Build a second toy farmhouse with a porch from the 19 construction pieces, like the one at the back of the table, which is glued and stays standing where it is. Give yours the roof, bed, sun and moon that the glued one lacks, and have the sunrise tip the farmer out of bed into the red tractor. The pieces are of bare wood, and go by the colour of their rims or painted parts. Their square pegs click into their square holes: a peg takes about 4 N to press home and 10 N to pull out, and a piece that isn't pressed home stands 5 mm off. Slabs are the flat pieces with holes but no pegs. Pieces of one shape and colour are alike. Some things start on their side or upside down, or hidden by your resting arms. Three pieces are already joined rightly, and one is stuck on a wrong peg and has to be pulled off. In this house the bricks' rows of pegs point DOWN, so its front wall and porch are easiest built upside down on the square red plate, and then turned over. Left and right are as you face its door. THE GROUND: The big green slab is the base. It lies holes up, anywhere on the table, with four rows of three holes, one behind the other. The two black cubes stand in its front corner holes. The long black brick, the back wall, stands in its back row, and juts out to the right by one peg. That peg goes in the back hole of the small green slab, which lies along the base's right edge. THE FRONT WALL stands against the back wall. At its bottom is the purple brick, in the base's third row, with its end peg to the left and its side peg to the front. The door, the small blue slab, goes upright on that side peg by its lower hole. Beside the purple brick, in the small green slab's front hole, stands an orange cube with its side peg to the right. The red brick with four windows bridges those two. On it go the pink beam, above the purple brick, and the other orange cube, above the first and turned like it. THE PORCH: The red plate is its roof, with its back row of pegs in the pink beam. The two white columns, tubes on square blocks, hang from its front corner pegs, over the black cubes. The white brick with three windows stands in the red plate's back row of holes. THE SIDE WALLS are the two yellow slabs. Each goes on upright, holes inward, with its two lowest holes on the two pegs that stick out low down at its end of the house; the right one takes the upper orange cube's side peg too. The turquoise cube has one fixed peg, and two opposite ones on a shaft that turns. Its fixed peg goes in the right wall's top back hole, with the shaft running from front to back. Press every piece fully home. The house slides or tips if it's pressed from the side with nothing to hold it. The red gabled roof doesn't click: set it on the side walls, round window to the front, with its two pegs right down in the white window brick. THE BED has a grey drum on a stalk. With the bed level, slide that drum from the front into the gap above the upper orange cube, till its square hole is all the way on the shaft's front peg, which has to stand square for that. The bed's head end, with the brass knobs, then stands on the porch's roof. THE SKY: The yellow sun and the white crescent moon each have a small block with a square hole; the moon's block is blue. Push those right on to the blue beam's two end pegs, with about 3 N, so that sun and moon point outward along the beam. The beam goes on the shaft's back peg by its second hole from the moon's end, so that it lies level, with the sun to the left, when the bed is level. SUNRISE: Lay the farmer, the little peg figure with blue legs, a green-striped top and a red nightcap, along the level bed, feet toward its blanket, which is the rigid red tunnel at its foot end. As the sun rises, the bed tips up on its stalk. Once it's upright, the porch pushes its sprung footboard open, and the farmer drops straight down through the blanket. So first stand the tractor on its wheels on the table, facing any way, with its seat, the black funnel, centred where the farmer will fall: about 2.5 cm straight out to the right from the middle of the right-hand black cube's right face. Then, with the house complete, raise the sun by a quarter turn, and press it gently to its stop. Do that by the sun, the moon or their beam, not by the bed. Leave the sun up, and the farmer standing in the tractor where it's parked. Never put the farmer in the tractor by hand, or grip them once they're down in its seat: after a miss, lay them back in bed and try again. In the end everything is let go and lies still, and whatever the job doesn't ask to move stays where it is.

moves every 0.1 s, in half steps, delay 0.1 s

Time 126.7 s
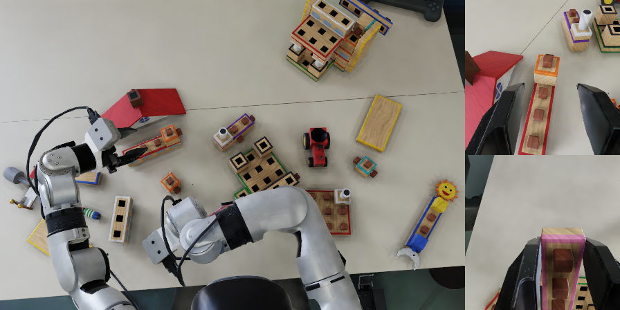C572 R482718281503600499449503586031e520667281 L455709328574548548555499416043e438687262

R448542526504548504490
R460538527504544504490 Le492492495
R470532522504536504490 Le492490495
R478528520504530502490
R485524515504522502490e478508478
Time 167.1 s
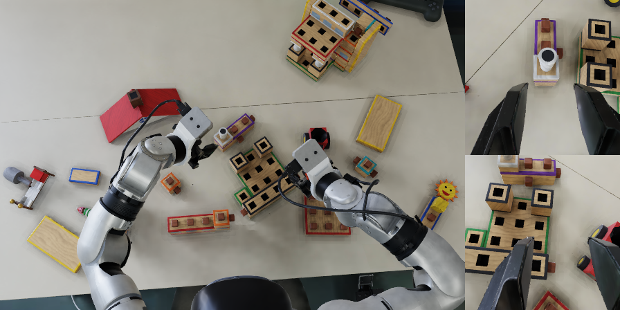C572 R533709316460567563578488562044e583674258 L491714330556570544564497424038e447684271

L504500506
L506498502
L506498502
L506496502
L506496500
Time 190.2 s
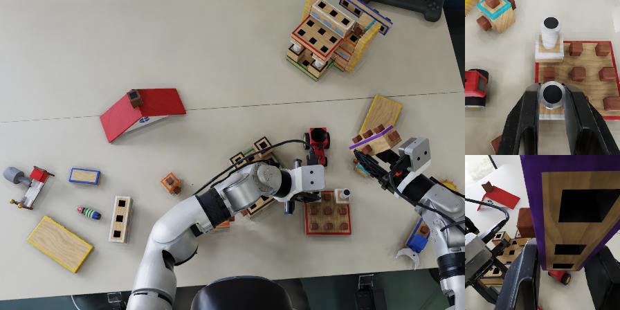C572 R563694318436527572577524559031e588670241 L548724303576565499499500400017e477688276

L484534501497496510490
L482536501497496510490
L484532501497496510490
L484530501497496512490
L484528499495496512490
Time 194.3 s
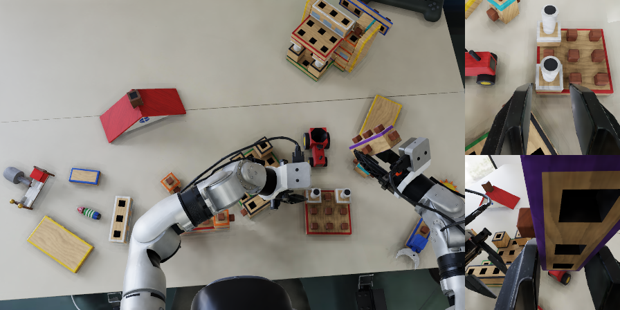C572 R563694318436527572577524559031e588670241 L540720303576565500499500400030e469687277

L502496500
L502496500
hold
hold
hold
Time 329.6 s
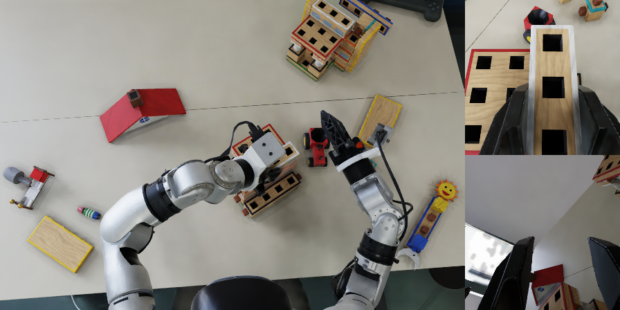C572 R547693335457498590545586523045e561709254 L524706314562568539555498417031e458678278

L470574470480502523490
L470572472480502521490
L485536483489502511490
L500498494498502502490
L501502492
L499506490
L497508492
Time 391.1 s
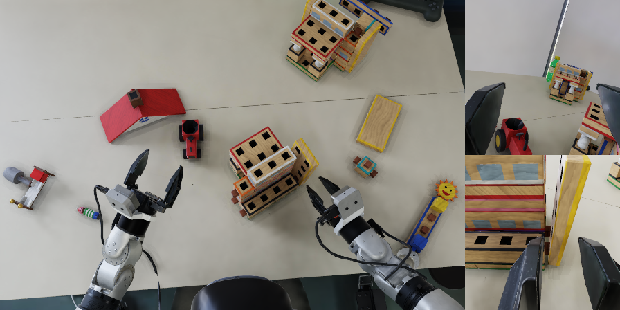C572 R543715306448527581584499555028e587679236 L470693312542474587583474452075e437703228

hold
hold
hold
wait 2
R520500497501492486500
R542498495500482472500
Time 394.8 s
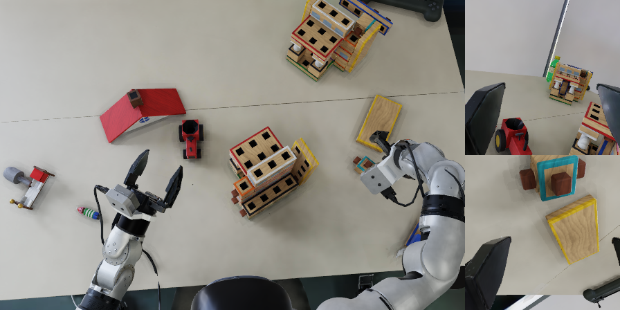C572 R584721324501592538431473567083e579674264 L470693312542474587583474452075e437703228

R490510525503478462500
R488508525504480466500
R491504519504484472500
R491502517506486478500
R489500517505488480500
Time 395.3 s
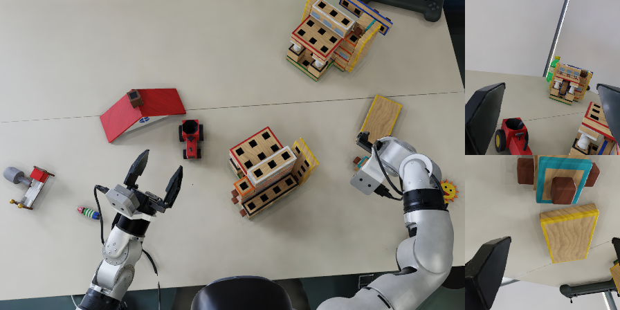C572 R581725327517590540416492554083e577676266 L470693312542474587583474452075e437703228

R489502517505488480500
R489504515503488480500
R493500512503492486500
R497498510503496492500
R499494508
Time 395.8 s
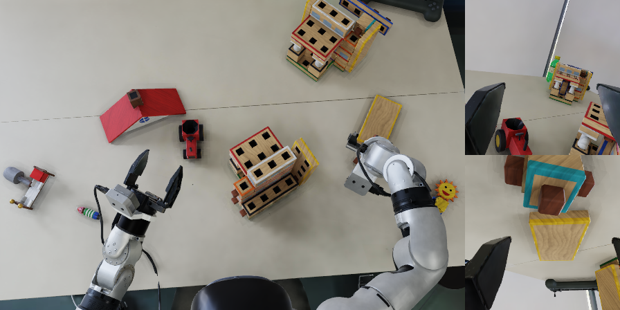C572 R579726329523587543412500547083e577677267 L470693312542474587583474452075e437703228

R499494508
R499492508
R499494508
R499494508
R500494506
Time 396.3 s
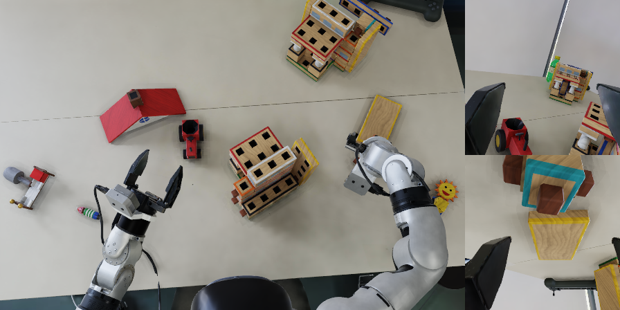C572 R579726329524587544412500547083e577677267 L470693312542474587583474452075e437703228

R500496504
hold
hold
hold
hold
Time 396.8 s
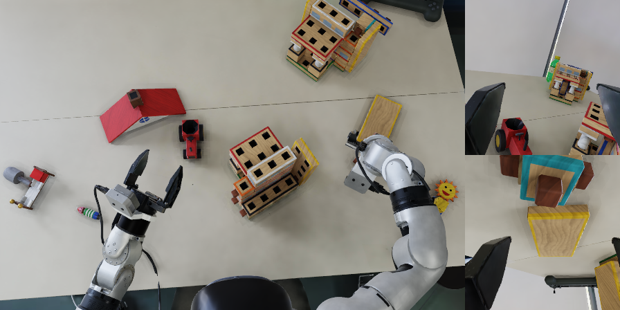C572 R579725330524586544412500547083e576677268 L470693312542474587583474452075e437703228

R503516508498496498500
R509530515498494498500
R515528511498494496500
R518524507
R511522509
R507518509
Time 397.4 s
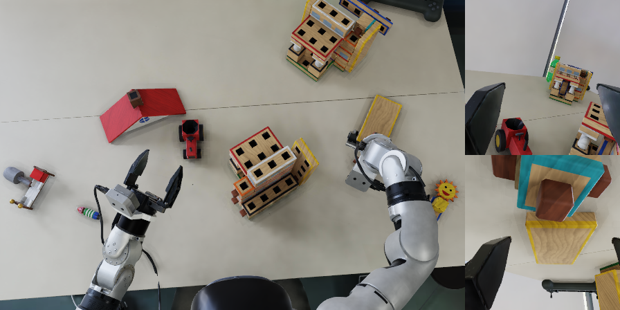C572 R580730333523586545410501544083e573678271 L470693312542474587583474452075e437703228

R512516505
R508516505
R506516506
R508514507
R510512507
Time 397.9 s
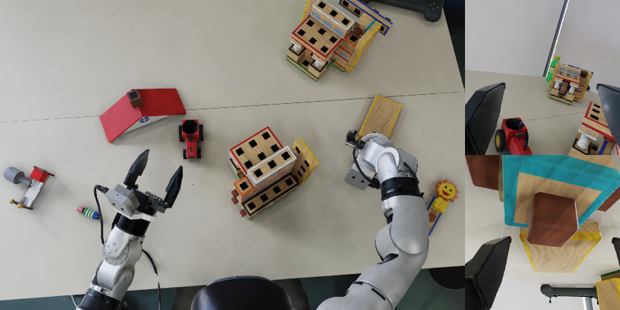C572 R581734334523586544410501545083e570679273 L470693312542474587583474452075e437703228

R508514505
R508510503
R506506500
R504502500
hold
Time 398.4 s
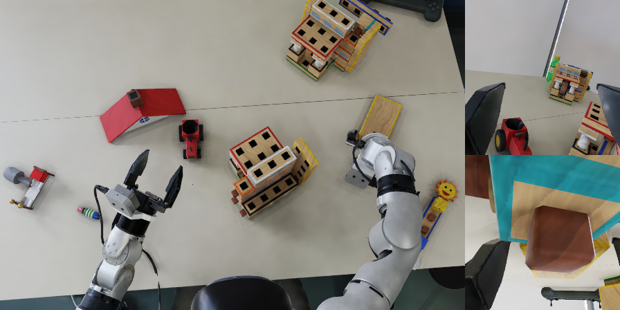C572 R582736335524587544411502545083e568680275 L470693312542474587583474452075e437703228

hold
R502498500500500500467
R502498500500500500467
R500500500500500500480
R500500500500500500488
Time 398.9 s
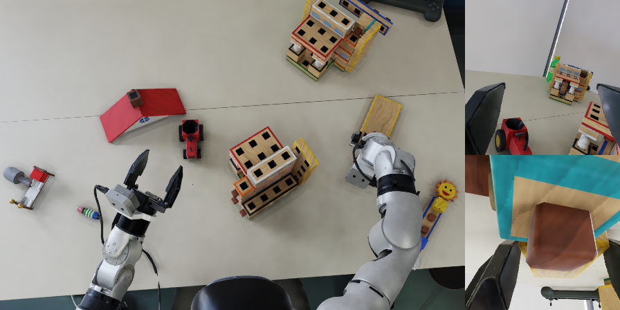C572 R582736335524586544410502544063e568680275 L470693312542474587583474452075e437703228

R500500500500500500488
R502500500500500500488
hold
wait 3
R498474500
R498448500
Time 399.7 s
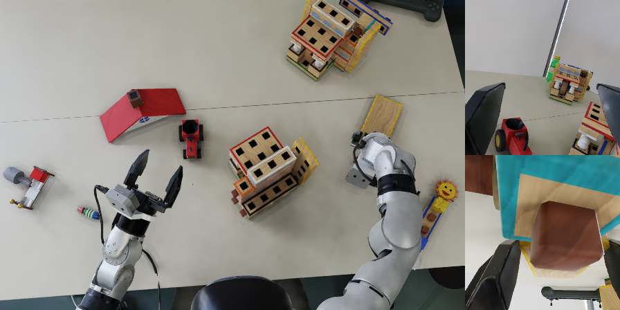C572 R583735335524586544410502544063e569679274 L470693312542474587583474452075e437703228

R489414485500508502490
R488392471502518504490
R472412450502520506490
R465444437501518508490
R468460440503520508490
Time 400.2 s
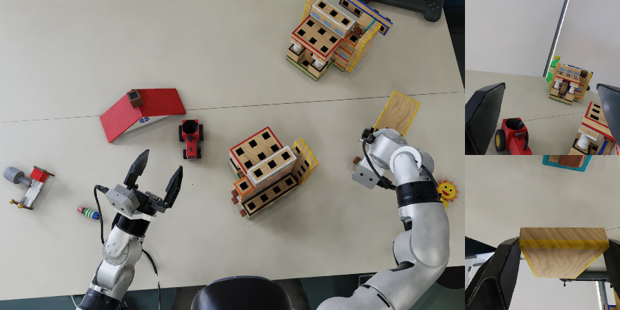C572 R583719328530586540416505553063e577674268 L470693312542474587583474452075e437703228

R477466464506514506490
R480494478506510506490
R491516481504510504490
R497524480504512502490
R499516486504512502490
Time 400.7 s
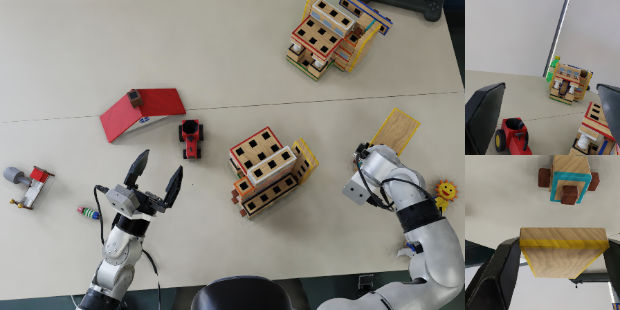C572 R579718320532587538420503561063e581674261 L470693312542474587583474452075e437703228

R501510490504510500490
R503508492504508500490
R503508492504506500490
R503510492504506500490
R500508494502506500490
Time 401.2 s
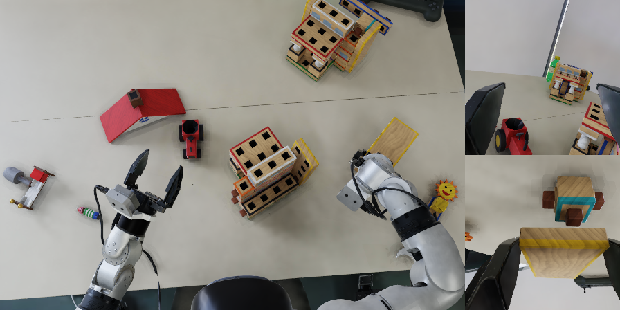C572 R579722317533587536424502565063e582676259 L470693312542474587583474452075e437703228

R502506494502506500490
R500504496
R504500496
R504498500
hold
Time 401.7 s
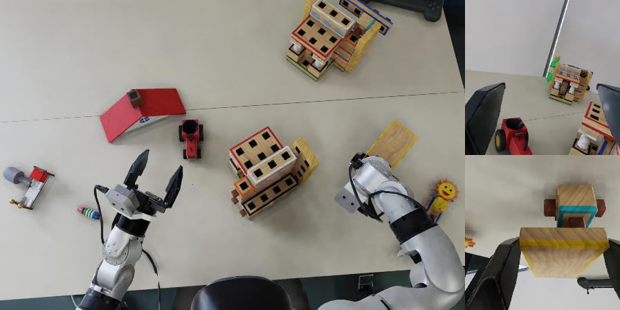C572 R578724316534587536425502566063e582676258 L470693312542474587583474452075e437703228

R504498500
R504498500
R504498500
hold
hold
hold
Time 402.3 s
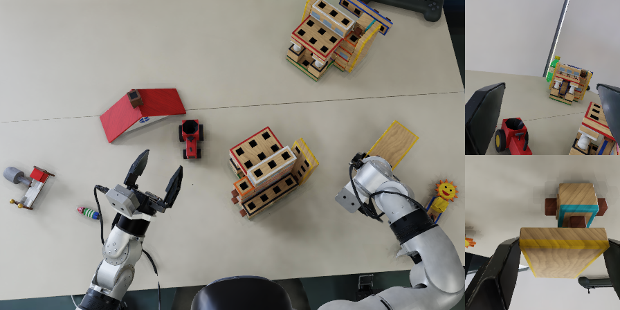C572 R579723316534587537425501567063e582677258 L470693312542474587583474452075e437703228

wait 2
R500498498500502500490
R502498498502504498490
R500500500
R500502500
R500506500
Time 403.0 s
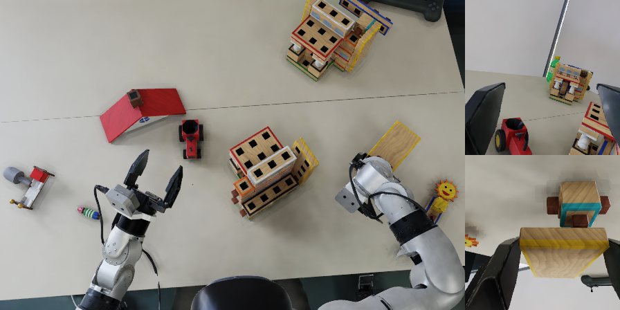C572 R579723316535586537427501568063e582677258 L470693312542474587583474452075e437703228

R500508500
R498506500
R500504498
R500504498
R500504498
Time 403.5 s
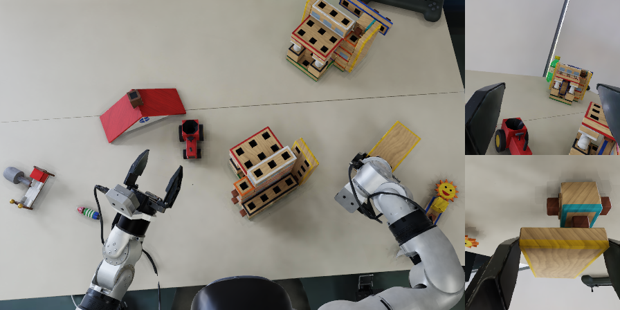C572 R579724316536586537427501568063e582677258 L470693312542474587583474452075e437703228

R500504498
R500504498
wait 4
R498502500498498500490
R498504500
R498506500
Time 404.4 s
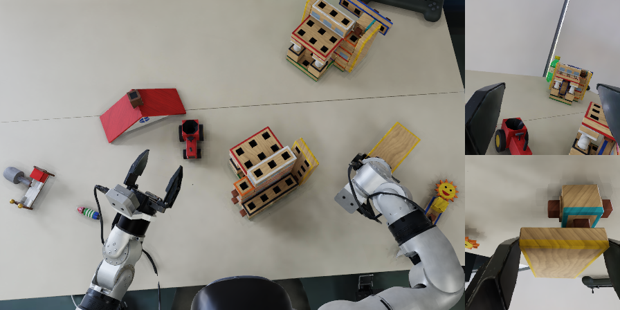C572 R579725316536586536427502568063e582677258 L470693312542474587583474452075e437703228

R498504502
R498506502
R498508502
R494508498
R490508495
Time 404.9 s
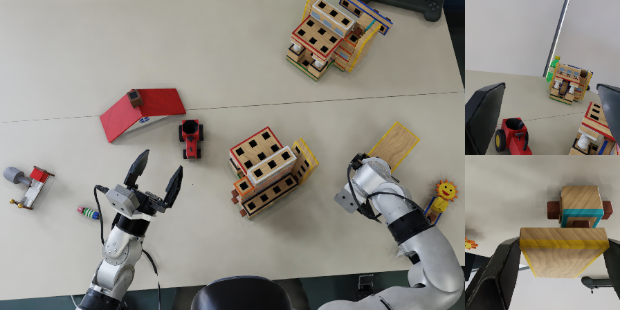C572 R579726316536586536427502568063e582678258 L470693312542474587583474452075e437703228

R496502500
R502498504
R506500500
R506498494
R503500490
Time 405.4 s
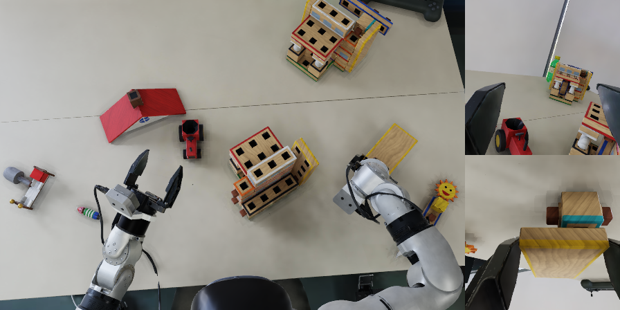C572 R579726316535586536426502568063e582678258 L470693312542474587583474452075e437703228

R495500490
R494502500
R498504506
R500510504496498500490
R498516498
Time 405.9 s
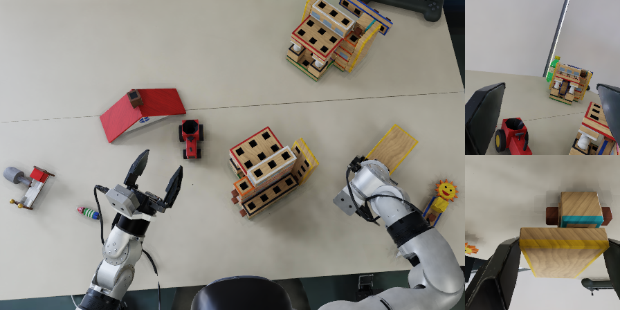C572 R579726316536586536427502568063e582678258 L470693312542474587583474452075e437703228

R497520492494498500490
R497524488492498501490
R497526486490498501490
R495530484490498503490
R495530482490498501490
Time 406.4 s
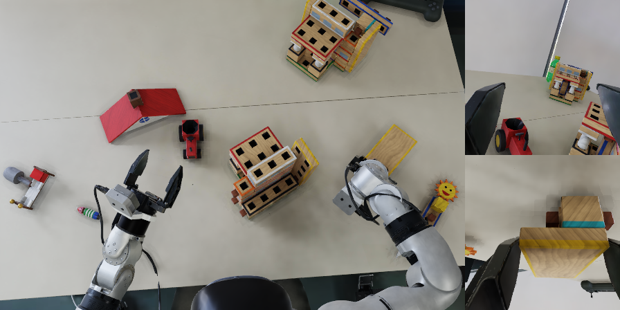C572 R579728316536586536426503568063e582679259 L470693312542474587583474452075e437703228

R493530481490498503490
R493530481490498503490
R493528481490498503490
R496514494496498502490
R500500504502500500490
hold
R498504498
R498504498
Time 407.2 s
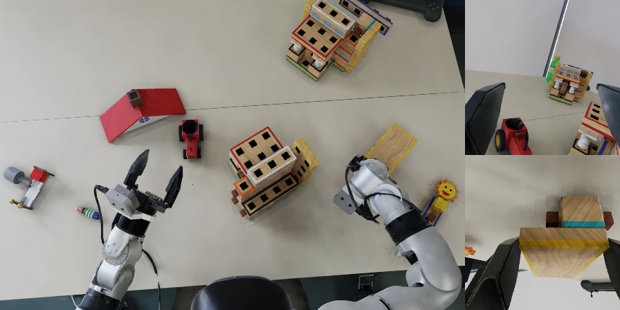C572 R579728316536586536426503568063e582679259 L470693312542474587583474452075e437703228

R498506498
R498506498
R500506498
R498504498
R498504498
R498504498
R498504498
R498504498
R498504498
R498504498
R498476498
R500448498
R498452500
R497460510506500500490
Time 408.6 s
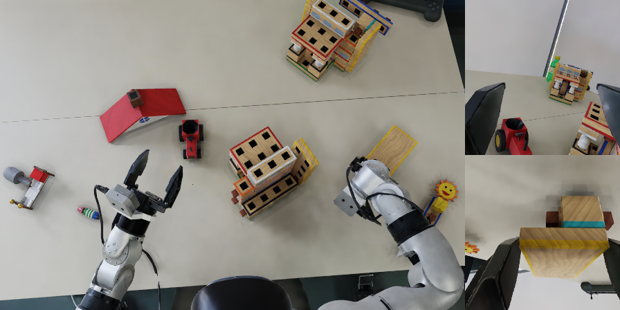C572 R579725315536587534426504567063e582678258 L470693312542474587583474452075e437703228

R497480508
R499482508
R501482508
R503482508
R501486508
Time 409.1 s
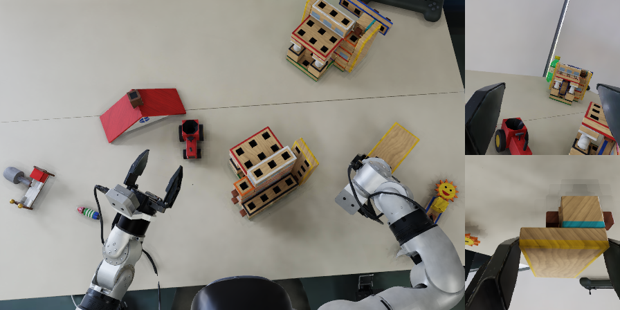C572 R579723315536587535426504567063e582676258 L470693312542474587583474452075e437703228

R502490506
R502494502
hold
hold
hold
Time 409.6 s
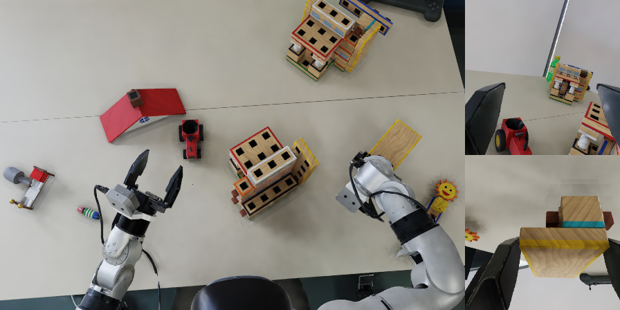C572 R579721316536586536426502567063e582675258 L470693312542474587583474452075e436702228

hold
R492472499498492500490 L484490493
R482442499494486500490 L471480486
R476424496492480499490 L459468479
R480450493492484501490 L471472484
R468446498500474498490 L466456494
R451430508508464497490 L456438503
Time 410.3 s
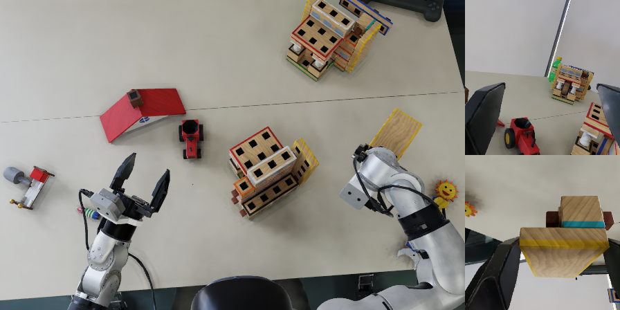C572 R575708316532586539419504558063e582669259 L464688310542474587584474452075e432696225

R437416517517458493490e496460506 L447424508
R435426517517458493490e493466508 L445422512
R435448513517462491490 L463448507
R431466511515462493490 L480474503
R449476510512472497490 L486496503
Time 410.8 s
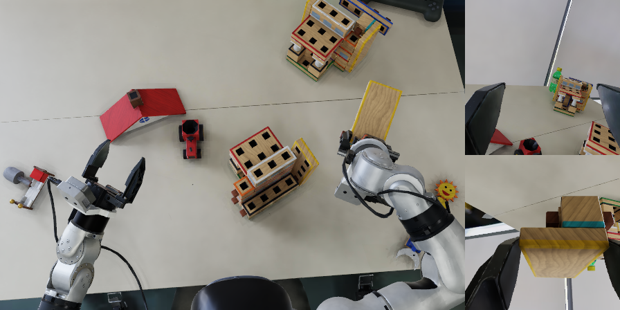C572 R563692320523578558406502535063e582664260 L456676311543474586583474450075e428689226

R449468512518474497490 L490500501
R441464516522472498490 L490500501
R445470514518474499490e493488510 L492500501
R443474514518476501490e493490512 L494500502
R439480512518476501490 L496500502
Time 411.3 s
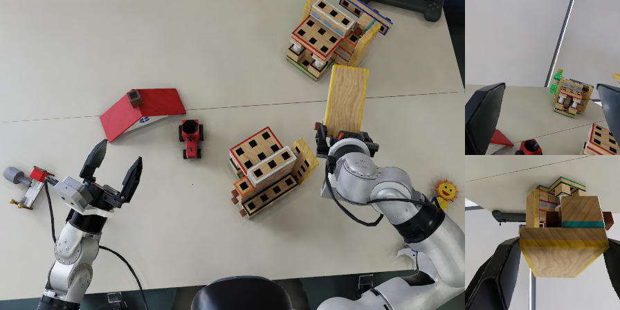C572 R551683323510567573401499514063e580663263 L455675311542473587583474451075e428688225

R437488509514476501490
R435484511516478505490
R429484511516478507490
R419482512517476509490
R417484510515478511490
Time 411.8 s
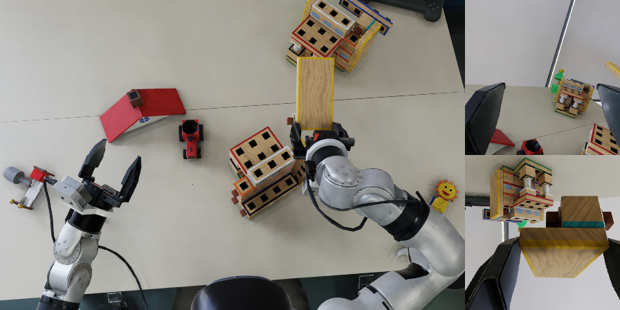C572 R537680325495559580400495497063e577664267 L455675311542474587583474451075e427688225

R417490508511482513490
R413496506509484515490
R439498506505490510490
R442504504501490512490e474506522
R434508503499490516490e470506526
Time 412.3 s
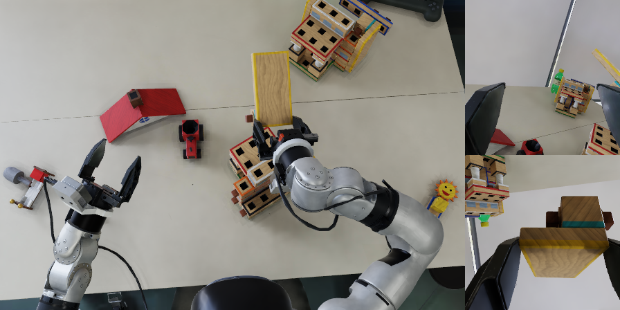C572 R519678326478552583402486483063e570667275 L455675311542474587583474452075e427688225

R416514502497486520490
R440512504497492516490
R440512502495490518490
R432516499490490521490
R420522496488486523490
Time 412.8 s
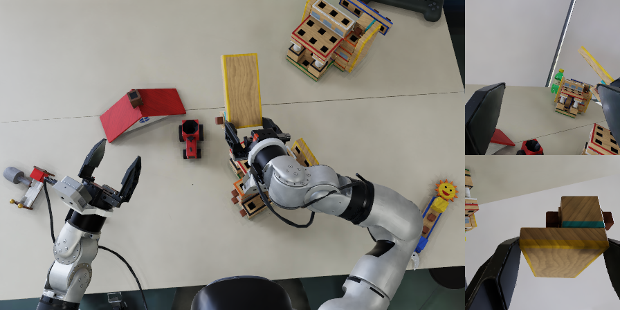C572 R506680325465551579407473477063e564670279 L455675311542474587583474452075e427688225

R426528497486488523490
R424532494484488523490
R424532492482488523490
R428536493482492521490
R427542489481492519490
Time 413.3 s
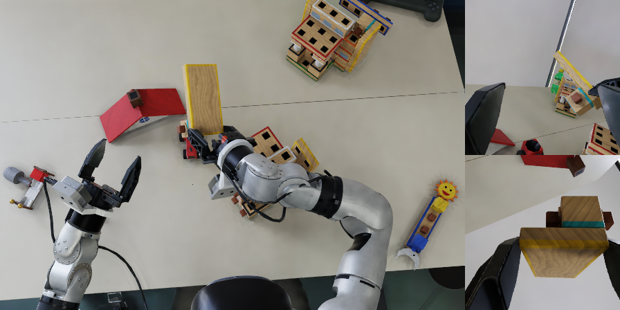C572 R488687324448553567416452474063e555676283 L455675311542474587583474452075e427688225

R423546484481492519490
R447532490487494513490
R451536490487496509490
R445542484485496509490
R430552475481494511490
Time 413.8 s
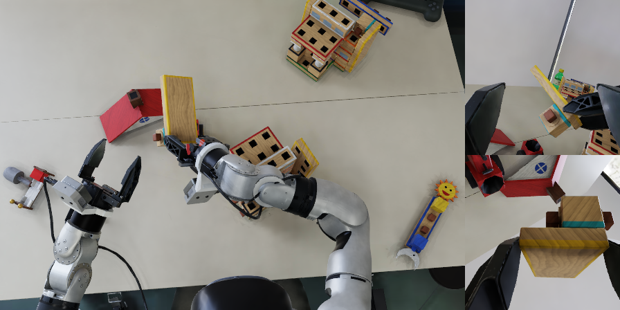C572 R475695321441555558423440478063e546681283 L455675311542474587583474452075e427688225

R449540482487496507490
R453542483488498505490
R450550476486498503490
R438560467484496503490
R454544475490496501490
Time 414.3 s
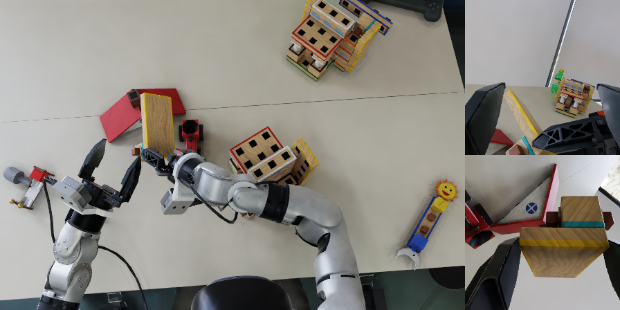C572 R465704318438559552425435485063e538685282 L455675311542474587583474452075e427688225

R464548475492500497490
R462556467490498497490
R457566461488498495490
R466550467492498497490
R478542468494498496490
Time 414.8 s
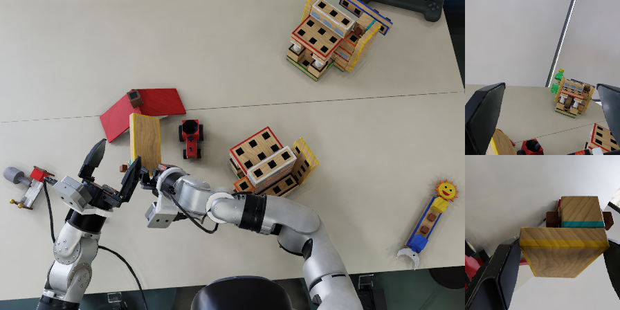C572 R457717312440565546424435493063e530689279 L455675311542474587583474452075e427688225

R485538465494498494490
R487536463495498492490
R489530465496498494490
R490524471496498496490
R488520473e490500497
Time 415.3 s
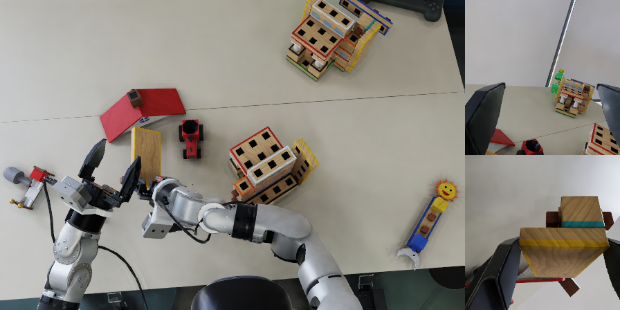C572 R457724309445570545421439498063e527692277 L455675311542474587583474452075e427688225

R486516473498494496490e490498497
R488516473498494496490
R486512475498496498490
R486514473
R488512477
